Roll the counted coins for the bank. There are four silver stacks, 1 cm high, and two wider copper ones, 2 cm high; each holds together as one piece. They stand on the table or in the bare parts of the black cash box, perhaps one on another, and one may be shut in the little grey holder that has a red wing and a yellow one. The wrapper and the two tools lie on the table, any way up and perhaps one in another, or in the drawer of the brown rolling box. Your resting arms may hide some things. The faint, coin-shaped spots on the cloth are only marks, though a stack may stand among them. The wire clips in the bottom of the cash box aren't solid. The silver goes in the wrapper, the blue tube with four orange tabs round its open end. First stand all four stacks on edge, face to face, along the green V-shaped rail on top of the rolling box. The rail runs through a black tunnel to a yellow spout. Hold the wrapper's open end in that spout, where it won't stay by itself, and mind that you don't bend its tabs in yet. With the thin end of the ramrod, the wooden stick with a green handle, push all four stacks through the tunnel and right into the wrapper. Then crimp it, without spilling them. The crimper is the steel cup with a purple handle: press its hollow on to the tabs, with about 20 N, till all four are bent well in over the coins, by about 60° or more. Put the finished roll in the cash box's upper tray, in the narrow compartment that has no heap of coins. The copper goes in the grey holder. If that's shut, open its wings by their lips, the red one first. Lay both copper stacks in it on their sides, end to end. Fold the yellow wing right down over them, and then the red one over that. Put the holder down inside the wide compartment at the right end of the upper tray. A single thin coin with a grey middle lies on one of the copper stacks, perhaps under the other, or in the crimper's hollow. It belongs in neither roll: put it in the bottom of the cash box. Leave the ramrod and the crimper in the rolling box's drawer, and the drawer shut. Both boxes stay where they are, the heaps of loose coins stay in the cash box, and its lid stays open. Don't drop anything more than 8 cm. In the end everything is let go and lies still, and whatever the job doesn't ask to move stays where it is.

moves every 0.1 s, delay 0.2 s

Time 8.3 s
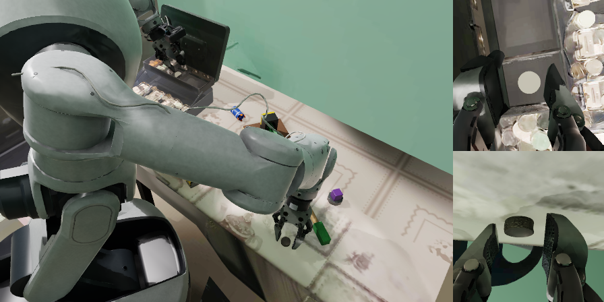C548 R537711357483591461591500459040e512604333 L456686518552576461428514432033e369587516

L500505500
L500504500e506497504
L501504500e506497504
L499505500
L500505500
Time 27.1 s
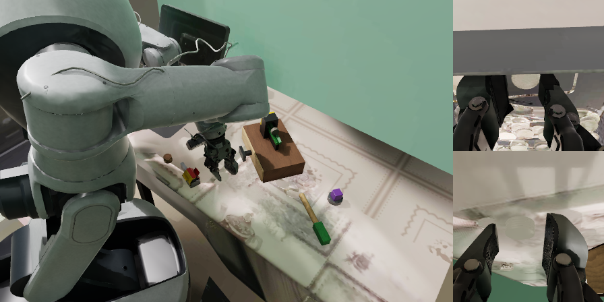C548 R498711412521594473581499559040e505599375 L455711476508600494437501422023e380621504

hold
R500501500500500500469
R500500500500500500469
R500500500500500500481
R500501500500500500487
R500501500500500500487
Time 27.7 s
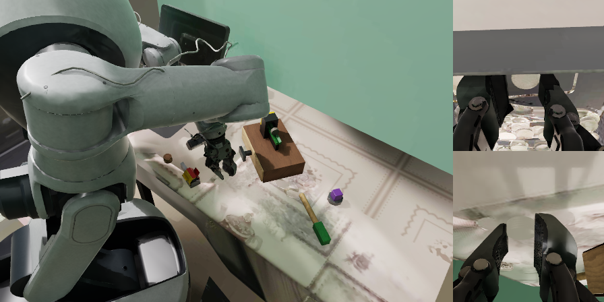C548 R498711412521594473581499559023e505598375 L455711476508600494437501422023e380621504

R499500500500500500487
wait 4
R500493500 L499493500
R500485500 L499486500
R502477501503501502490 L499477500
R504474502505501503490 L499472500
R509469504514503507490 L500475500
R512466507522505510490 L501480500
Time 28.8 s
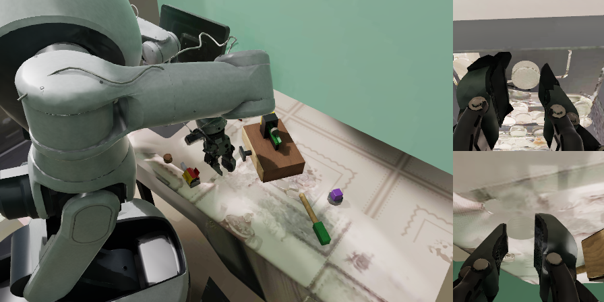C548 R498702413516596479581499558023e510591366 L454702476507600494437500422023e379618507

R519462505525507511490 L500489500
R519462505526507512490 L500496500e505493508
R521465505526507513490 Le506493508
R523468506526507513490
R529478509526507512490
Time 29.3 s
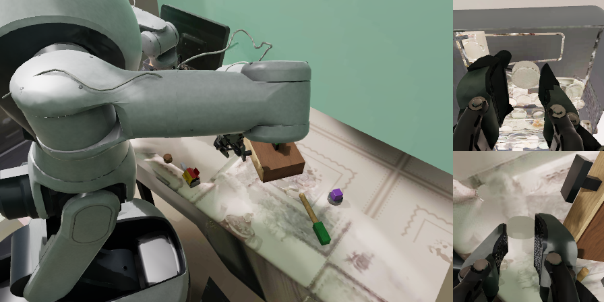C548 R504685418493597524587494549023e516584340 L454698476507600495437500422023e380614509

R533487511526507512490e490520453
R537496511526508513490e490529466
R538501512526508514490 Le506495506
R539504512525507514490 Le506494506
R539504512525507513490
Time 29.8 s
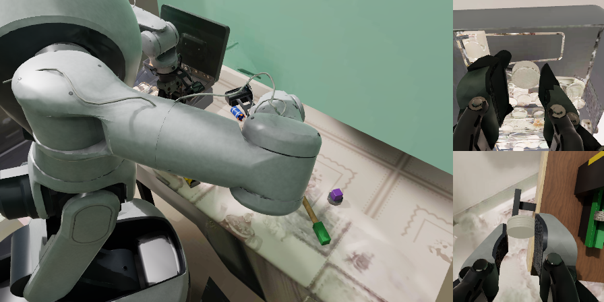C548 R521678427478569569593493537023e513592323 L454698476508600494437500422023e380613510

R536505512523506512490
R531506513521505512490
R521510510513504508490
R511514505506503504490
R503508503503501502490 Le505496504
